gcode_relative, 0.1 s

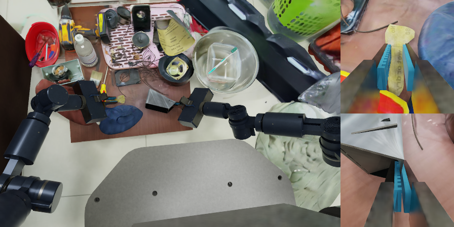R 425 -26 32, 33 59 -74, 83 -56 -7, 2. L 466 234 18, 21 -64 -74, -95 -30 -1, 13. Camera 179 112 974, 21 -12 -97, -10 -99 10

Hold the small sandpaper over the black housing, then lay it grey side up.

T1 G91 G1 X0.0 Y0.0 Z0.0 A0.0 B0.0 C0.0 S0.0
T2 G91 G1 X0.9 Y-4.3 Z1.6 A0.0 B0.0 C0.0 S0.0
